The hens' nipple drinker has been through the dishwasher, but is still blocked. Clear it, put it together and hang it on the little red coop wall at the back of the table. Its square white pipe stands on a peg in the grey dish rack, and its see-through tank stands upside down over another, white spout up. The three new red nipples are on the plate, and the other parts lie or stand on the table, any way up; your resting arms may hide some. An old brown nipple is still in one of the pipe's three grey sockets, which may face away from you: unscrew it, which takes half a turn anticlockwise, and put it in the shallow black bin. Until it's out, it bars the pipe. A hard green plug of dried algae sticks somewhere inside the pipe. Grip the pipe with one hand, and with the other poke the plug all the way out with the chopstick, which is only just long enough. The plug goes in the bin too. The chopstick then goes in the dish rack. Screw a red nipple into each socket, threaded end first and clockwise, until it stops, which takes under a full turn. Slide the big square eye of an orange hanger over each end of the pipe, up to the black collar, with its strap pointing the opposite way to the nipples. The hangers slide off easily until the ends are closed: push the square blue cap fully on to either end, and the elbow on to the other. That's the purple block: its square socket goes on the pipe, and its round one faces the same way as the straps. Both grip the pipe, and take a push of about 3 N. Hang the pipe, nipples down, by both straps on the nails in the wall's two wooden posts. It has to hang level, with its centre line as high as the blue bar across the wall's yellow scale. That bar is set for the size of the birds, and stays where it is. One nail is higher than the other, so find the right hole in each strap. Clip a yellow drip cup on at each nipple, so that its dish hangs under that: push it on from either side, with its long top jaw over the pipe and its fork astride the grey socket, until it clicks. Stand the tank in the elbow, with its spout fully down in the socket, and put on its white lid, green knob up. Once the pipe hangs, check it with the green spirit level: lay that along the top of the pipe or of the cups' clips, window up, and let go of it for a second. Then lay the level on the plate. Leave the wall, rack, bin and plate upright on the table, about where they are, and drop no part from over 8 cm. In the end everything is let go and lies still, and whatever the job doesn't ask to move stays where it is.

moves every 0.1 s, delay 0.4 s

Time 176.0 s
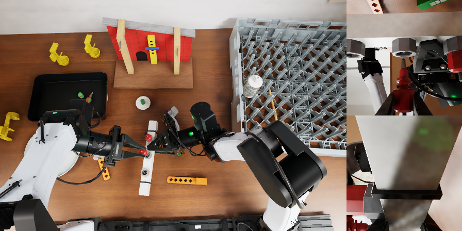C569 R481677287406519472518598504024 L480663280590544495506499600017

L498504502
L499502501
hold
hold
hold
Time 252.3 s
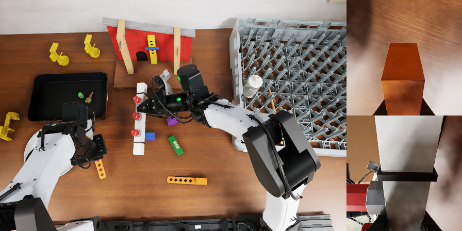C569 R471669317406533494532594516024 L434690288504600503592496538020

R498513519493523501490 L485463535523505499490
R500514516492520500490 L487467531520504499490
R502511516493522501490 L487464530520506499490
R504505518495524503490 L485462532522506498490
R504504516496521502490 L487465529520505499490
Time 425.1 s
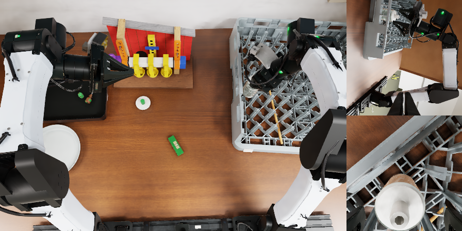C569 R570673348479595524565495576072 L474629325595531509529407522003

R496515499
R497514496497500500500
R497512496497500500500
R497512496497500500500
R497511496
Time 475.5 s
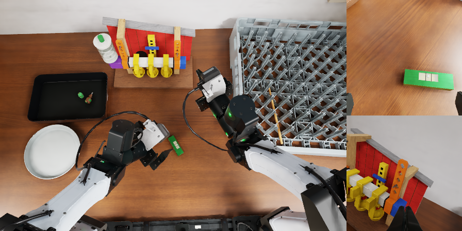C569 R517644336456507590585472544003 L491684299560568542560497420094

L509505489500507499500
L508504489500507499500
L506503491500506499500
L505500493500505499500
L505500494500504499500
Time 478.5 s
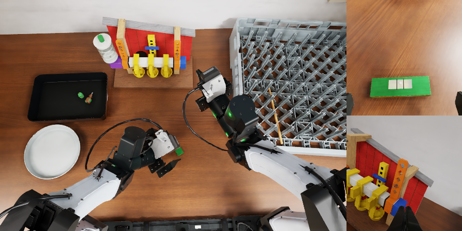C569 R517644336456507590585472544003 L499690295566566536549498413094

L506505512
L506504513
L506505514
L506506514
L506505513
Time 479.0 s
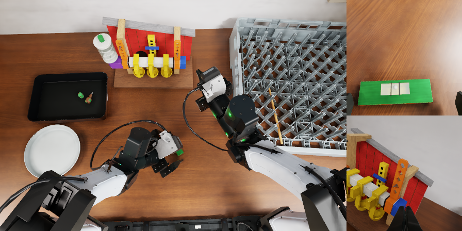C569 R517644336456507590585472544003 L502695295566567534548497413094

L504503510
L503501509
L502501509
L502501509
L502501509
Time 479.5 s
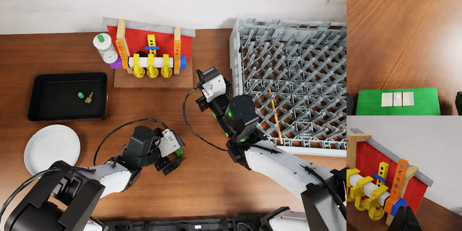C569 R517644336456507590585472544003 L503697297566567534549497413094

L501501507
L500500505
L500500502
hold
hold
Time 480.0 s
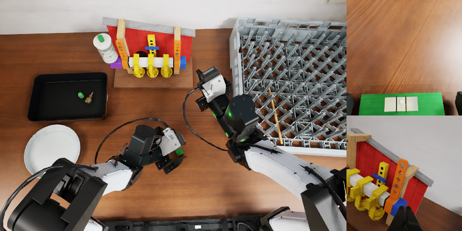C569 R517644336456507590585472544003 L504697299565567535550497413094

hold
L500500500500500500464
L500500500500500500464
L500500500500500500482
L500500500500500500489
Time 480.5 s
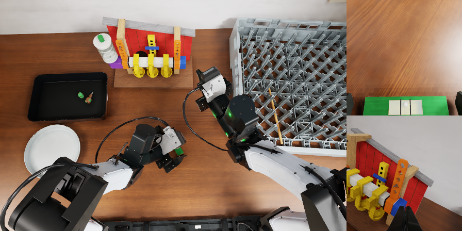C569 R517644336456507590585472544003 L504697299565567536551497414094

L500500500500500500489
L500500500500500500489
L497489504500498500490
L493478508500496500490
L486466518501491499490
L481455530503487498490
L477456540504483498490
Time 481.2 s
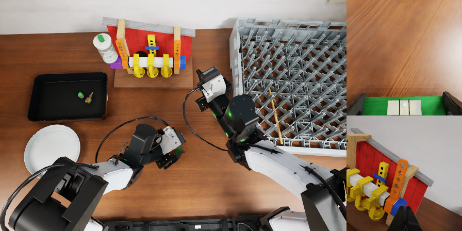C569 R517644336456507590585472544003 L504697299565568535551496414070

L475462541505482498490
L474470538503482498490
L472473536502482499490
L472471537502481499490
L473470537503481499490
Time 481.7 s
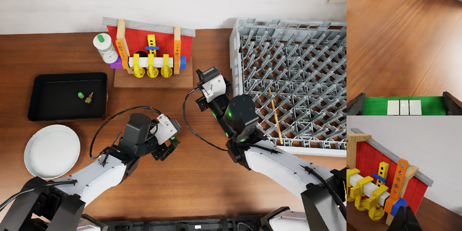C569 R517644336456507590585472544003 L498686308559569543562496422070

L474469538503481499490
L475469539503480499490
L478472537503481499490
L483473540501478499490
L487476544499476499490
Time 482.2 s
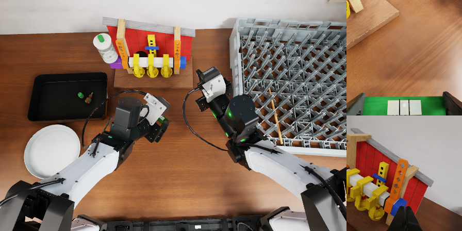C569 R517644336456507590585472544003 L488678321547569555578496438070

L491472550500473499490
L494469552501471499490
L497471547501473500490
L496474543501474500490
L494480534501478500490
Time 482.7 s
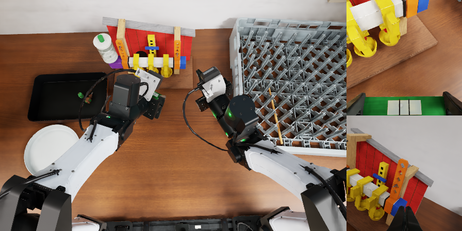C569 R517644336456507590585472544003 L483667338533568566591495460070

L493485531501480500490
L494489527501483500490
L495492524501486500490
L494498518501489500490
L493502515501492500490
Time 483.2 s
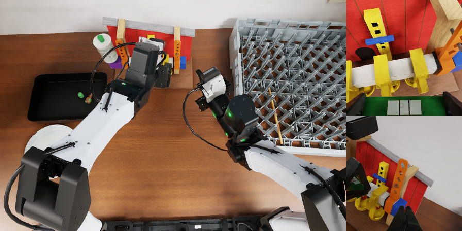C569 R517644336456507590585472544003 L484658354513568572599495486070

L493505512501494501490
L494504510501495501490
L494501508501496501490
L494499509502497500490
L495499509502498500490
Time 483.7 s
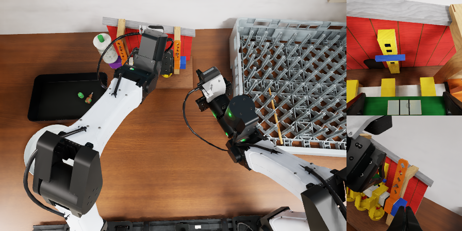C569 R517644336456507590585472544003 L484658362505568573600495497070

L496502509
L497503508
L496501506
L496498505
L496496505
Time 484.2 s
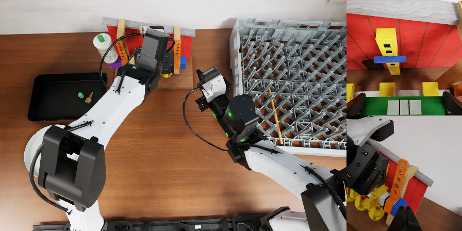C569 R517644336456507590585472544003 L484661363504568573600495499070

L496496504
L496496504
L496496504
L496497504
L496498503
L495499502
L495500501
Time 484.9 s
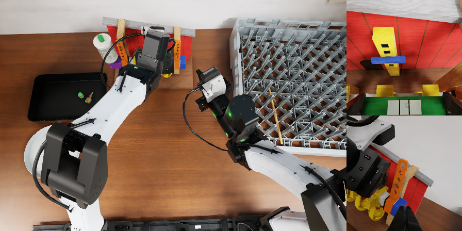C569 R517644336456507590585472544003 L484661364505568573600495499070

L496500501
hold
hold
hold
hold
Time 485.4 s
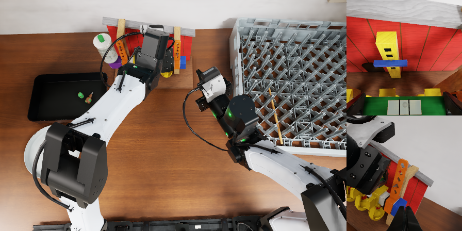C569 R517644336456507590585472544003 L483661365504567574600495500070

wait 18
L500503500
L500505500499500501490
L500509499
L500512499497500501490
L500511499497500501490
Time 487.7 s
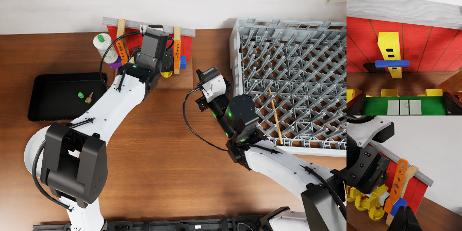C569 R517644336456507590585472544003 L483661365504567574600495500070

L500509499
L500505499
L500502499
L500502499
L500502499
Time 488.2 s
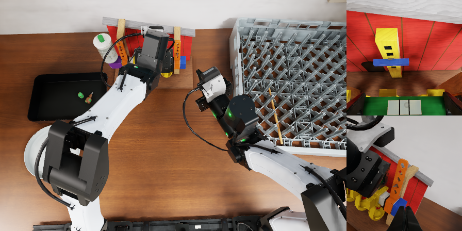C569 R517644336456507590585472544003 L483664365503568573600496500070

L500502499499500501519
L500502499499500501519
L500501499499500501513
L500502499
L500502499
L500502499
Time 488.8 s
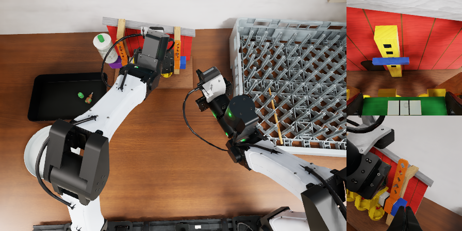C569 R517644336456507590585472544003 L483663366503568573600496500087

L502500498
L504499496
L504493493
L504487490
L503480489
L503472488503501498500
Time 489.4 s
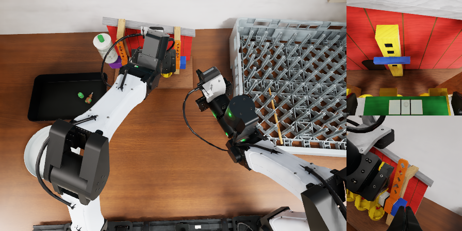C569 R517644336456507590585472544003 L483664365502569572600497500087

L504472489503501498500
L505474492504501497500
L506478493504501497500
L506480494503501497500
L506480494503501497500
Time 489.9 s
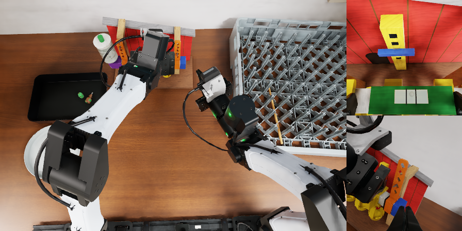C569 R517644336456507590585472544003 L481664363500571570600498501087

L506480494504501497500
L506481495504501498500
L504490496
L501501498
L499508499
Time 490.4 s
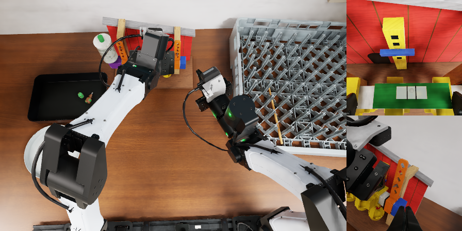C569 R517644336456507590585472544003 L482661362501571571600498501087

L499508499
L499507499
L499505500
L499504500
L500503501
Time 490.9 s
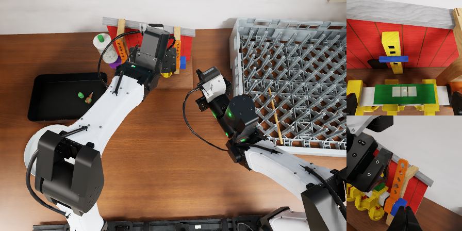C569 R517644336456507590585472544003 L483657361503569573600496500087

L500503501
L500503501
L500503501
L500503501
L500503501
L500503501
L500503501
L500503501
L500503501
L500503501
L500501500
L500500500
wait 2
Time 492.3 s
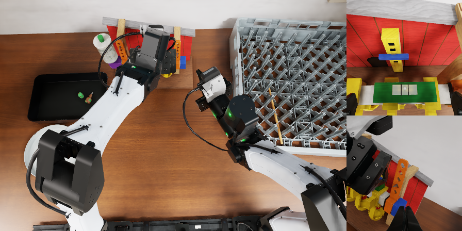C569 R517644336456507590585472544003 L483658361502569572600497500087

hold
hold
hold
hold
hold
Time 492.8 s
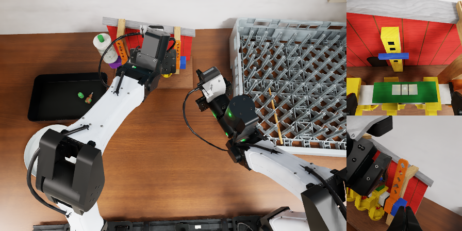C569 R517644336456507590585472544003 L483658361502569572600497500087

hold
hold
L497504500501500499500
L493508500502499499500
L494514501
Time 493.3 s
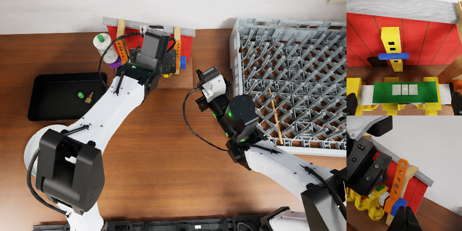C569 R517644336456507590585472544003 L483658361502569572600497500087

L496513502
L497510505
L497513505
L497512506
L497509507
